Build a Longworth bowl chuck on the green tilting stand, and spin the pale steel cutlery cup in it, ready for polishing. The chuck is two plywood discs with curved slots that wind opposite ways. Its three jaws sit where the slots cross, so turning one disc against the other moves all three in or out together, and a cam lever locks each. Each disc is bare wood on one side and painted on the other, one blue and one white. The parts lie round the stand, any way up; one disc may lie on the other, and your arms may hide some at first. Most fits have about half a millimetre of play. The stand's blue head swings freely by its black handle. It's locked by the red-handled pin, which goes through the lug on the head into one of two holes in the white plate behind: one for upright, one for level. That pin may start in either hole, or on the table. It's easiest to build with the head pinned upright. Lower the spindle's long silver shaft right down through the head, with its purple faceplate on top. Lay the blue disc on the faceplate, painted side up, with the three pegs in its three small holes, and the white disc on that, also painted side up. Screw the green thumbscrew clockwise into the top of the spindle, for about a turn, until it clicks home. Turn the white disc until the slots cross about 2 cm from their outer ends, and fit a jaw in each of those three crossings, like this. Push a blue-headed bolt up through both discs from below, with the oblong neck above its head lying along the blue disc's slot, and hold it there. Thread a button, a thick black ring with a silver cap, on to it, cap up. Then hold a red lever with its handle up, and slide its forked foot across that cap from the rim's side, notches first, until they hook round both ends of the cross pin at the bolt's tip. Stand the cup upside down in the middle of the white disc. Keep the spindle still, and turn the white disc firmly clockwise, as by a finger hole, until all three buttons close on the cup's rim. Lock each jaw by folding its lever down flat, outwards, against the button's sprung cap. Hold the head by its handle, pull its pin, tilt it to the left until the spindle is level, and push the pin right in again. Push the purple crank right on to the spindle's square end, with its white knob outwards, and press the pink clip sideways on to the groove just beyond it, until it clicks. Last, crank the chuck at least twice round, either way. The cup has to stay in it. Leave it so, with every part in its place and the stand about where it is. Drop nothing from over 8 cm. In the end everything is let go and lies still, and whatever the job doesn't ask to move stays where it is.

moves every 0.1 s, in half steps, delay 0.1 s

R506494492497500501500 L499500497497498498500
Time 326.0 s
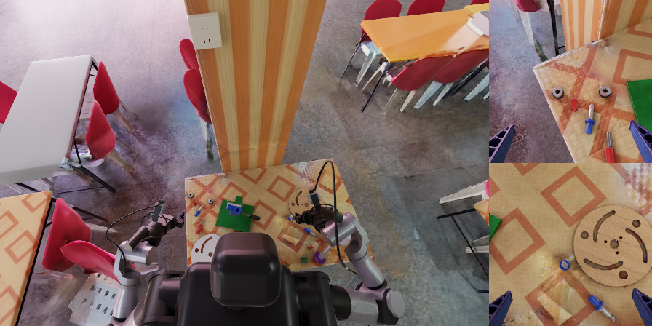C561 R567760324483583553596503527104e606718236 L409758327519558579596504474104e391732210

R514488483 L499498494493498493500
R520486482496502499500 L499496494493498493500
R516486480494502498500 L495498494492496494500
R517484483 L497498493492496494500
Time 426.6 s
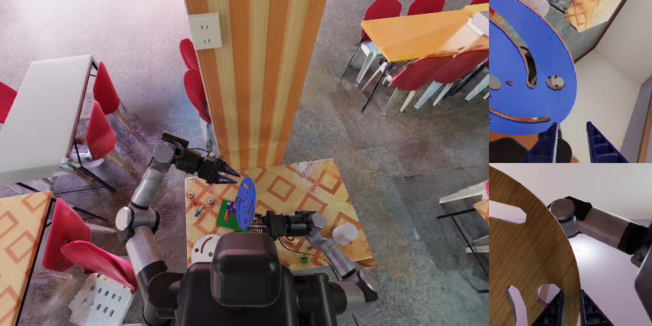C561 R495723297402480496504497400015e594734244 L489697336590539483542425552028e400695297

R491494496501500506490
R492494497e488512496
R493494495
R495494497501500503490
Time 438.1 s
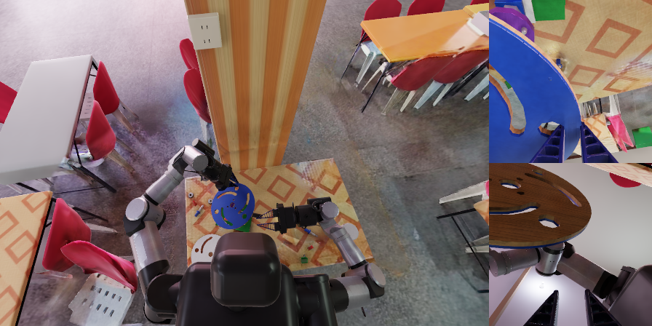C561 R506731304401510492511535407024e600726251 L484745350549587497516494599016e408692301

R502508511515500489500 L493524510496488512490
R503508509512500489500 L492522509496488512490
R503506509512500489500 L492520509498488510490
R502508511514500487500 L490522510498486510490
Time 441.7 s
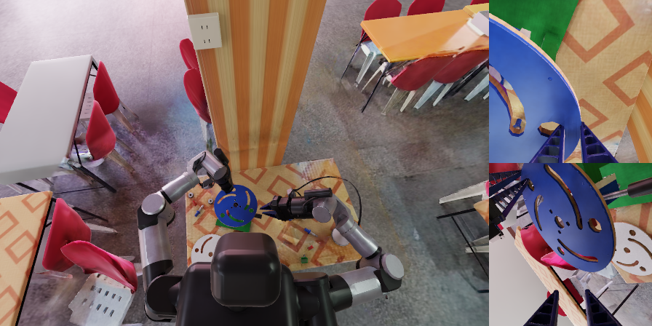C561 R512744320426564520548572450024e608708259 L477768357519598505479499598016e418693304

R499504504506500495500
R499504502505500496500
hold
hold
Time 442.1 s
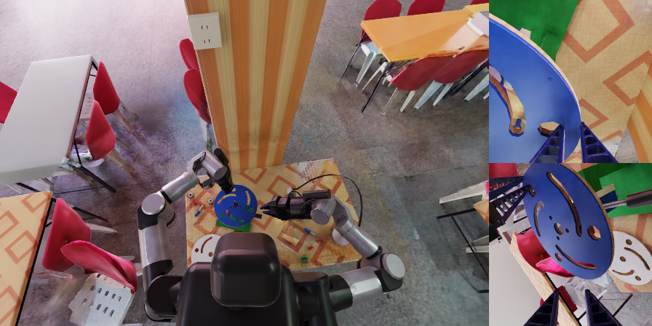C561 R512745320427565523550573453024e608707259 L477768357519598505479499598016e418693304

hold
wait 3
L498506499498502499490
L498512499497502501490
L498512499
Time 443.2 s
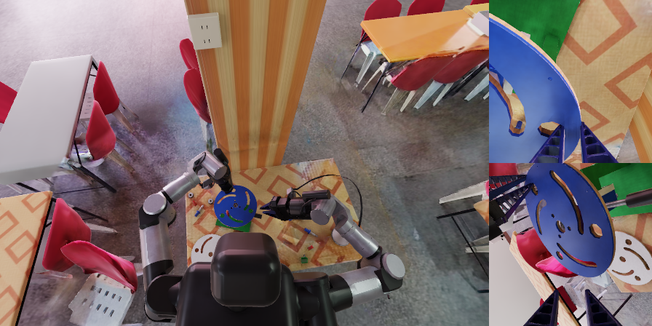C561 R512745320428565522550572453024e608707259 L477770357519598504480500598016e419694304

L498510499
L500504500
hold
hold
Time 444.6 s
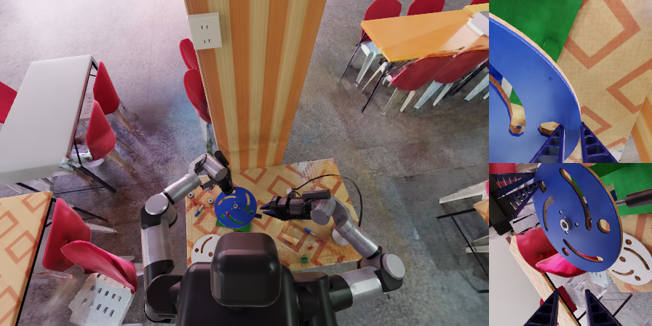C561 R512745320428565522550572453024e608707259 L477774357519598504480500598016e419697304

hold
L500500500500500500514
L500500500500500500509
L500500500500500500505
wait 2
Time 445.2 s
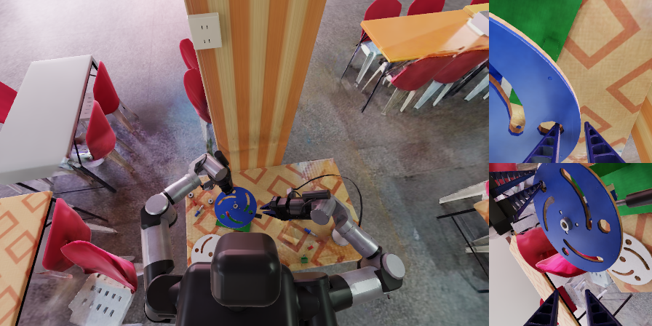C561 R512745320428565522550572453024e608707259 L477774357519598504480500598024e419696304

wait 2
L491478499
L483456496
L471452497500502500500
L463464494
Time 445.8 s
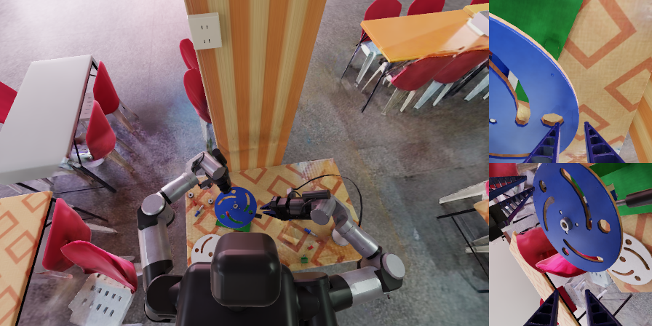C561 R512745320428565522550572453024e608707259 L473768357519598504481500598024e415694303

L446478490501504503500
L437488486501508503500
L460496487
L460500487499504502500
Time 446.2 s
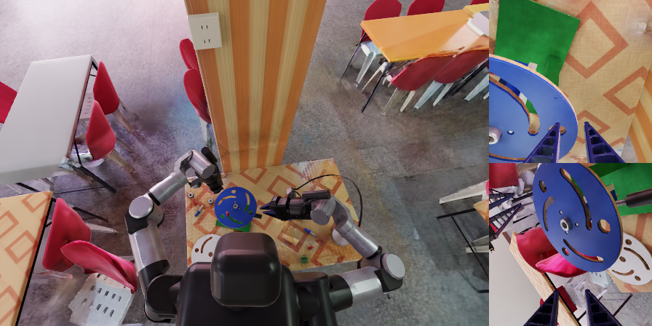C561 R512745320428565522550572453024e608707259 L462765355517598504484499599024e407691301

L445500481501508503500
L435500482501506503500
L443502477501508503500
L438504474501510506500e456508472
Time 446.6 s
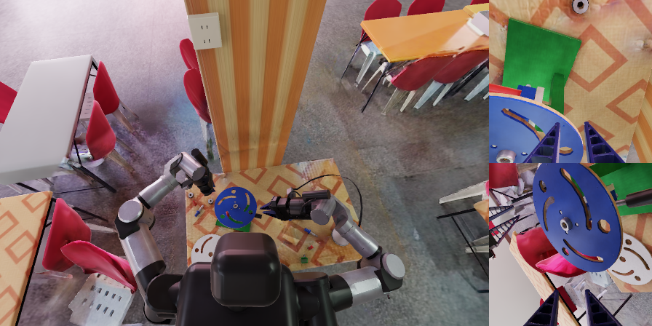C561 R512745320428565522550572453024e608707259 L451765352515599503489498599024e399690296

L439506475501510506500e459508472
L443506473501512503500
L440508471501512503500
L443508473502510504500
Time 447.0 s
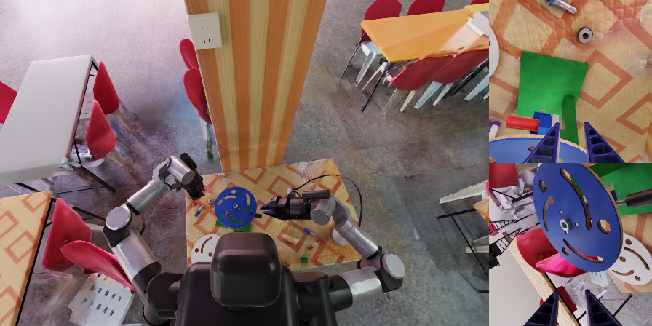C561 R512745320428565522550572453024e608707259 L437767346512599503498497600024e391690290

L444512469501514506500
L442514465501516506500
L446516465501514506500
L451520461502516508500
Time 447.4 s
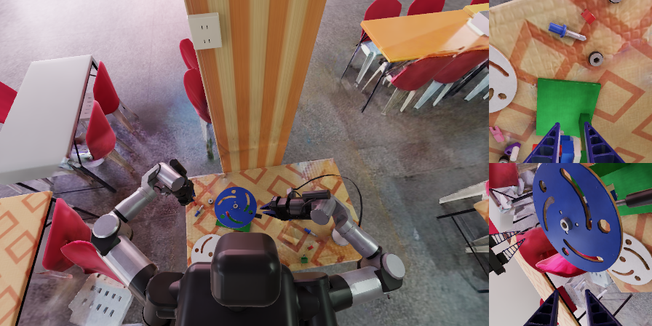C561 R512745320428565522550572453024e608707259 L425769340508600503509496600024e383689283

L453526455502520508500
L457526456502518508500
L469532454502518508500
L477538445502524508500e478508468
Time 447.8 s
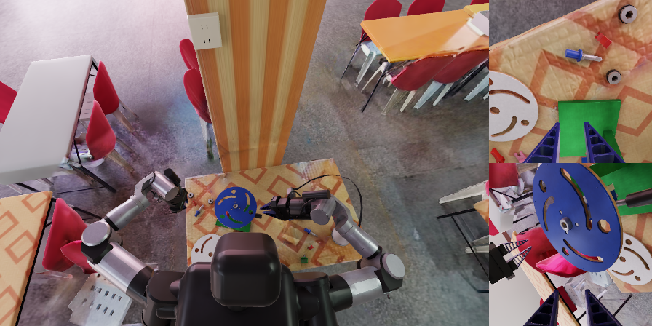C561 R512745320428565522550572453024e608707259 L417774332502600505523495597024e378688277

L486530456500516507500e485510475
L503530461501516506500
L511540456503522509500
L509534455500516507500
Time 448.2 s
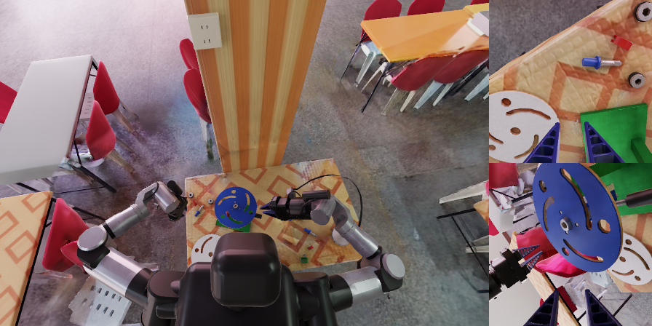C561 R512745320428565522550572453024e608707259 L415782323496600507537495593024e376690273

L523532460499516504500
L532540461503518507500
L538542456499518504500
L540538460499516504500
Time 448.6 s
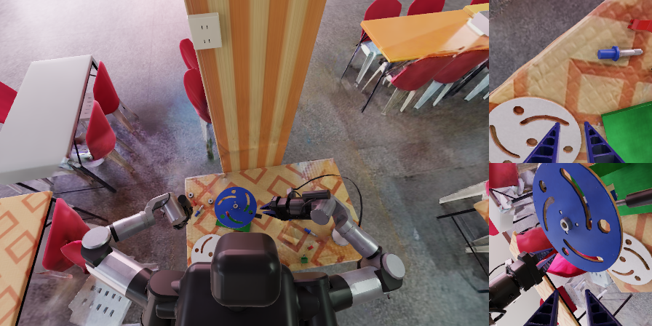C561 R512745320428565522550572453024e608707259 L422790315492599509549496587024e377695274

L545538463500516507500
L548538463498516506500
L550536466499514504500
L553536466501512506500
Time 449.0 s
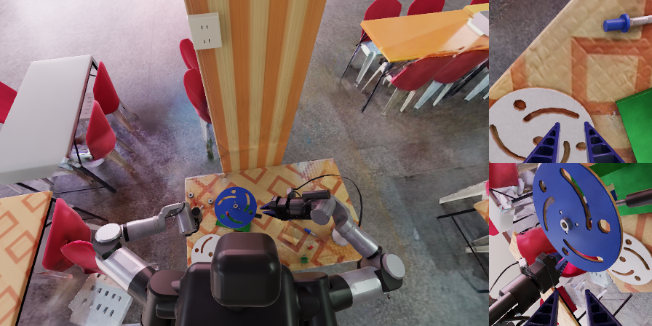C561 R512745320428565522550572453024e608707259 L430797310489599511557497582024e382703278

L552532468499512504500e533558513
L552532470499512504500e535558512
L558532477501510503500
L553530476501510503500
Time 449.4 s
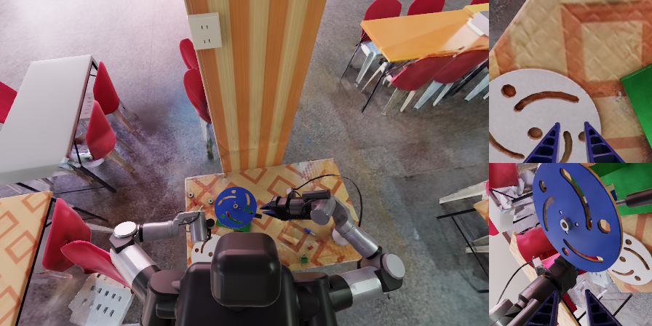C561 R512745320428565522550572453024e608707259 L442804304487598512564498577024e390713281

L551530479499508504500
L555528480499508504500
L552526485501506503500
L528516491
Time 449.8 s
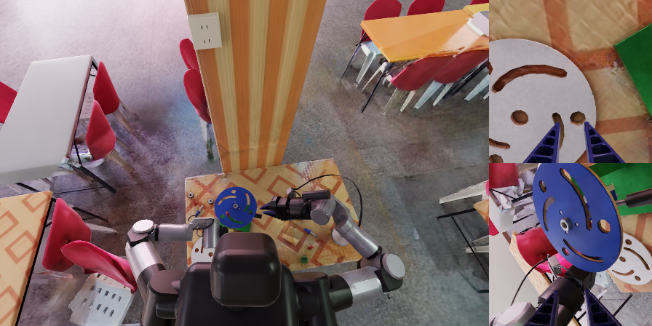C561 R512745320428565522550572453024e608707259 L454810300486598514568500573024e399721285

L522512493501502503500
L525510495
L528510495499504502500
L518508498
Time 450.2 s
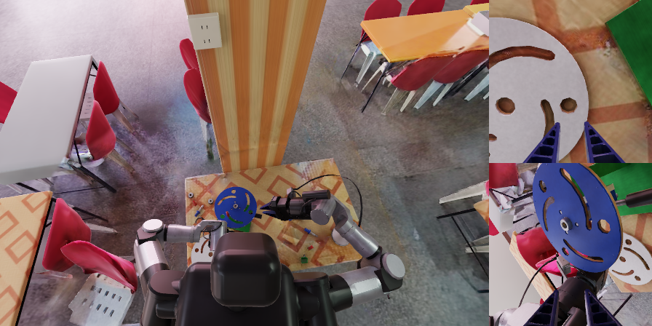C561 R512745320428565522550572453024e608707259 L459812299485598514569500572024e405725286

L517508497
L512506496
L508504498502502501500
L508504498
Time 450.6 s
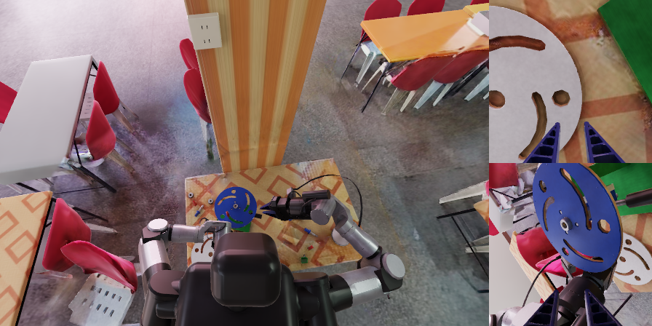C561 R512745320428565522550572453024e608707259 L462813299485598514570500571024e408727287

L508504498
L508504498
L507504497
L504502498
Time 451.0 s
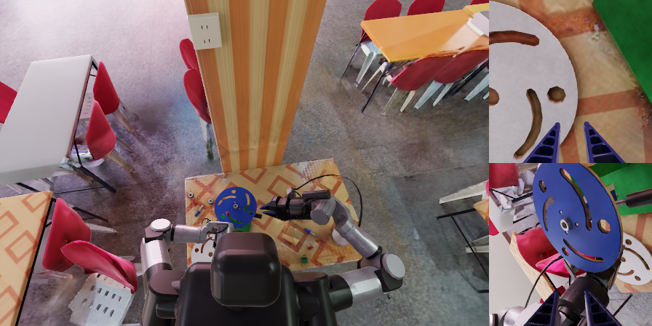C561 R512745320428565522550572453024e608707259 L464814298485598515570500571024e410728287

hold
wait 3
L496518502499502502500
L494538505497502501500
L491546506
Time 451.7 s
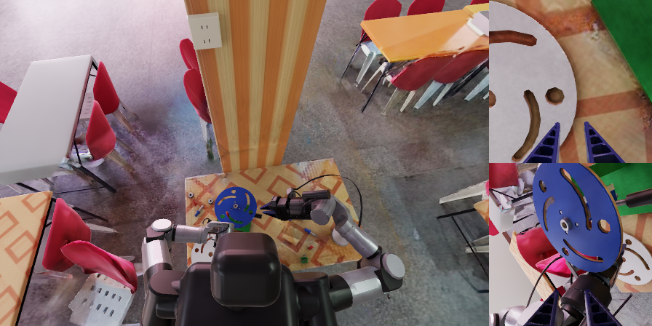C561 R512745320428565522550572453024e608707259 L464818299485598514571501570024e411729286

L489544505
L492544504
L492546504
L494530501
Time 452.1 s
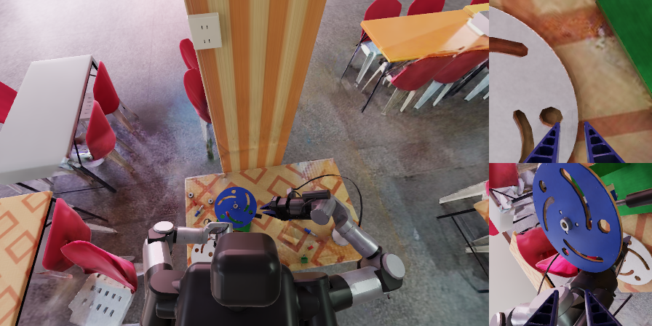C561 R512745320428565522550572453024e608707259 L463827300485598514571501571024e412731285

L496514499
L500504500
hold
L501502498498502499476
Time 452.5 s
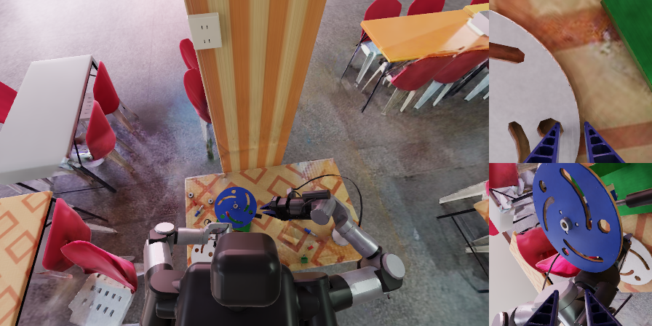C561 R512745320428565522550572453024e608707259 L462829300484598514571501571024e412732284

L501502498498502499476
L500500500500500500485e498506492
L500500500500500500485e498506492
L499502497500500500485
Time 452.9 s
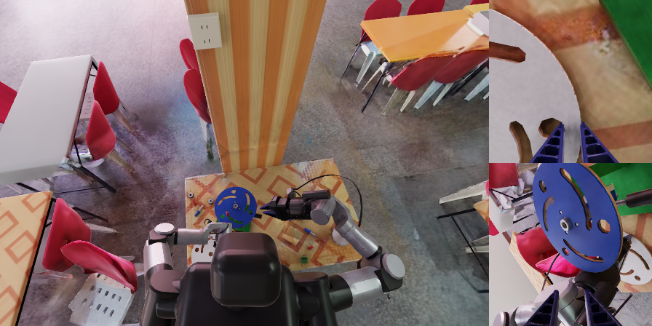C561 R512745320428565522550572453024e608707259 L462829300485598513571502570016e412732284

L499462497
L500420500
L505440506
L507482505
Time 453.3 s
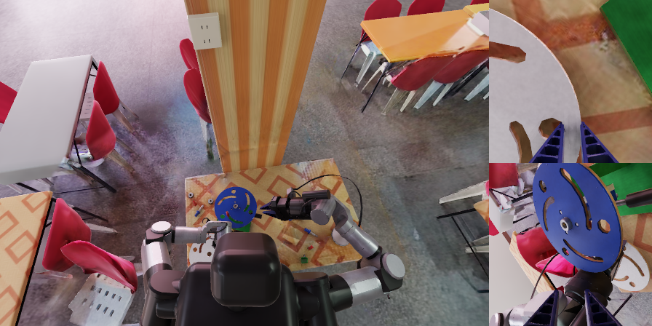C561 R512745320428565522550572453024e608707259 L462819300485598514571502570016e410730285

hold
hold
R513500499 L496492492
R524500497 L492486487
R530498499 L491484484
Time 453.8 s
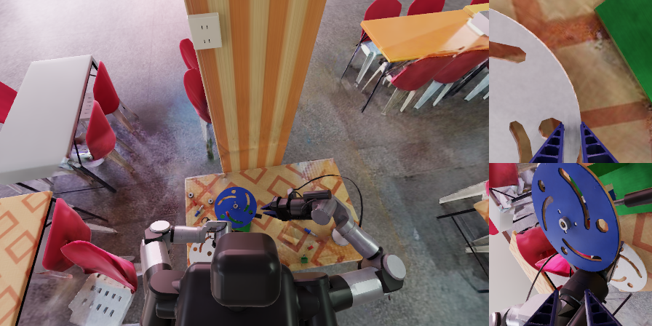C561 R514745320427565522550572453024e609706257 L461818299485598514571502570016e409729285

R529500496498502499500 L493484485
R531500497 L493484485
R528500498499500497500 L490484486
R530500499 L490484486
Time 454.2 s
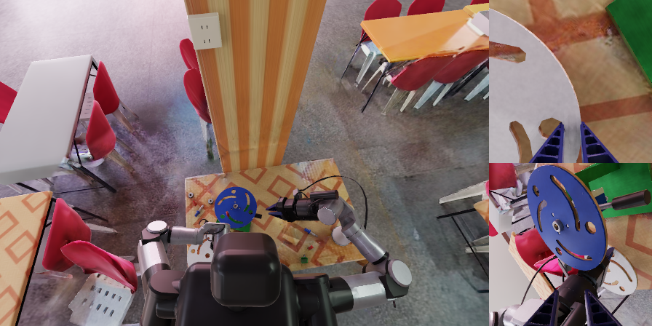C561 R520745319428566522551571452024e610704254 L460814296484598514571502570016e406728285

R528498498 L492482487
R529500496498502499500 L493482485
R529500496 L493482485
R531500497 L493484485
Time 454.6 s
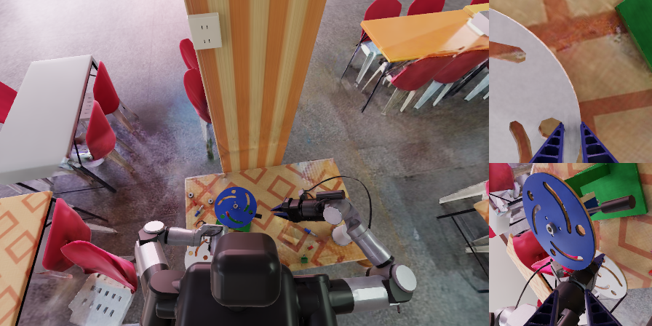C561 R526745318429567522551571451024e611703250 L458811293484598514571502570016e404726285

R530500499 L493484485e492482509
R528498498 L496490492e496482512
R529498496 L498496499
R531500497
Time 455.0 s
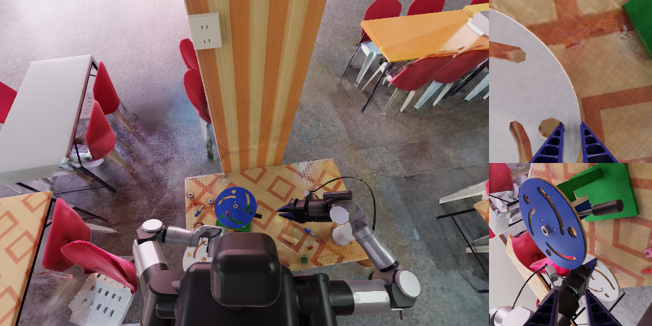C561 R532745317429567522551571451024e612702247 L457809292484598514571502570016e403724286

R530500499
R528498498
R528498498 Le500488510
R529500496 Le502486511
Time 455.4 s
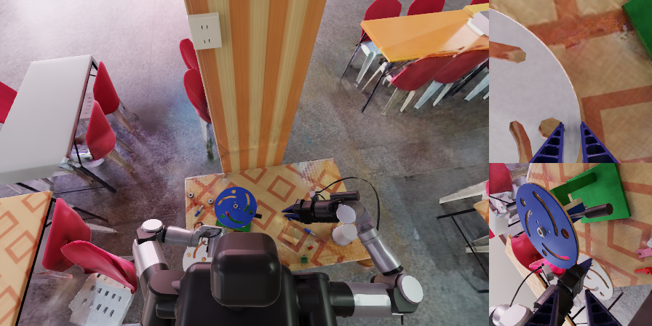C561 R538745316429567522551571451024e613702244 L457809291485598513571502570016e403724286

R529500496
R528498498
R527498499
R526498498
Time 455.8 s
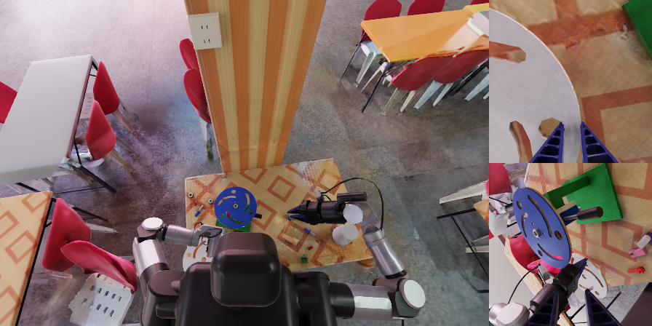C561 R545745316429567522552571451024e613701241 L457809292485598514571502570016e403723287

R522498496
R518498498
R517500500 Le503488509
R516498499501500503500 Le502488511
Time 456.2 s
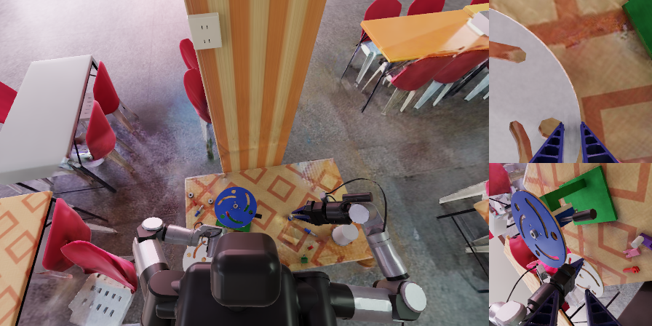C561 R548745315429567522552570451024e613701240 L457809291485598513571502570016e403722287

R514498497
R513498499
R513498499
R513498499
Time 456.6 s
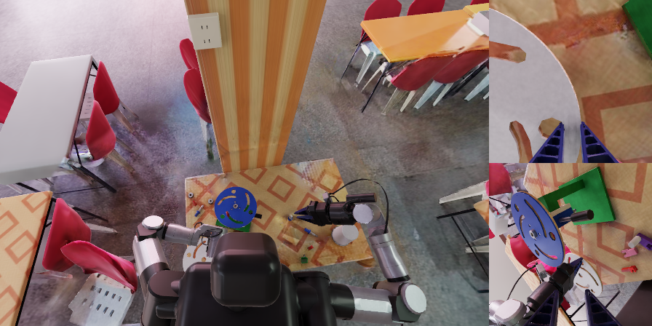C561 R551745315429566522551571451024e613702239 L457809291485598513571502570016e404721288

R510500500502498501500
R507498500
R507498500
R507498500
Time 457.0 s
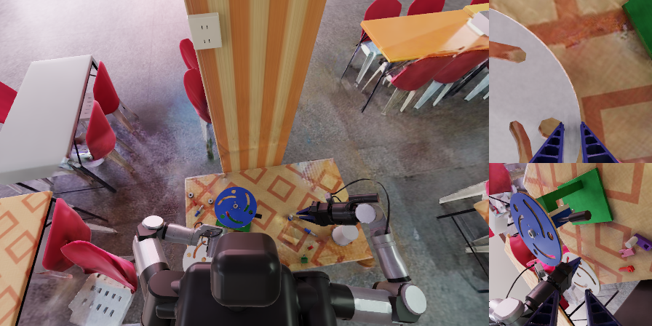C561 R553745314428566522551571452024e613702239 L457809291485598513571502570016e404721289

R507498500
R506498499 Le503490507
R507498497 Le502490508
R508498498
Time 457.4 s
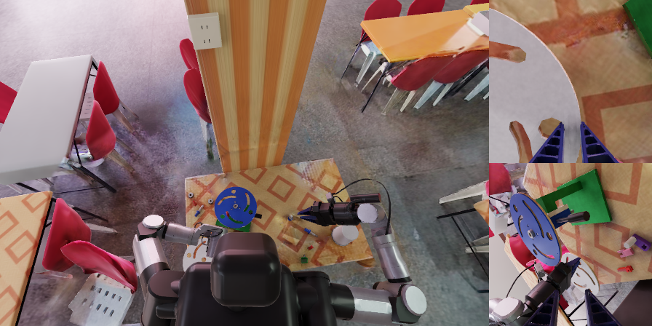C561 R554745314428566522551571452024e613702239 L457809291485598513571502570016e404720289

R507498500e497512498
R507498500501500503500e497512498
R506498502
R507498500
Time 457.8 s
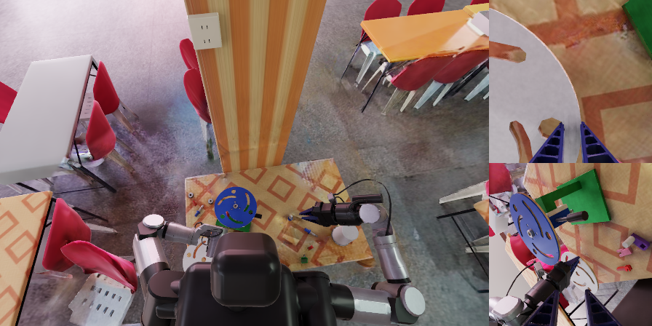C561 R556745314428566522551572452024e612703238 L457809292485598513571502570016e404720289

R506498499
hold
hold
hold
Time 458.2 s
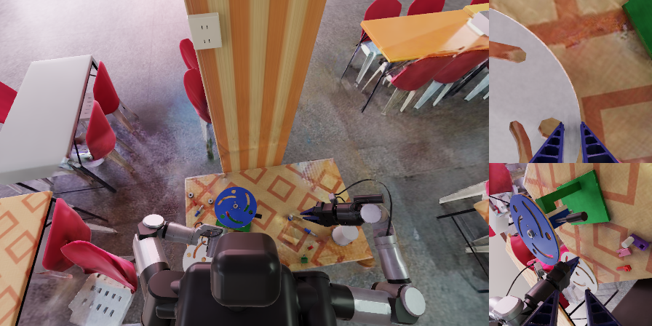C561 R556745314428565522550572452024e612703238 L457809291485598513571502570016e403718290

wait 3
L488494511501500503490e495490504
L452478537506500509490e482464509
L406452573514498519490e464432514
L368422596519496528490e452402513
L346392607524492531490e444378503
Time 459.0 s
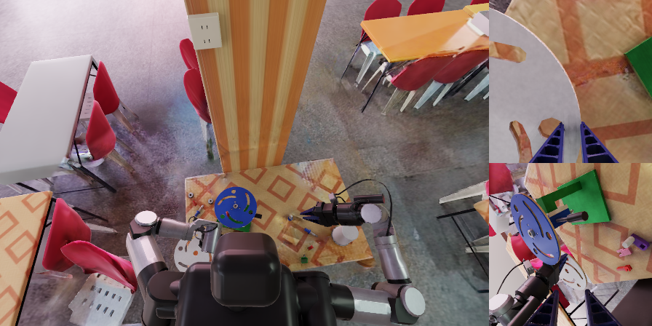C561 R556745314428565522550572452024e612703238 L439800304472594521569505572016e397706290

L338366600524486531490e441364483
L340346584524482529490e441362462
L354340560526478523490e444372440
L372348533525476517490e450390424
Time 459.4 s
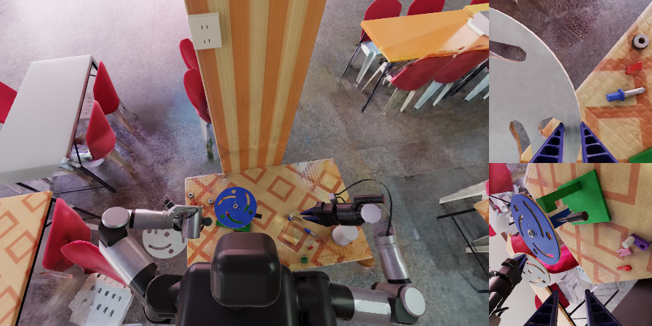C561 R556745314428565522550572452024e612703238 L405769321450581530557505582016e385680284

L398370510519478511490e456416419
L423396495517480504490e466440423
L448426488512484501490e474462436
L472458491507492500490e486482461
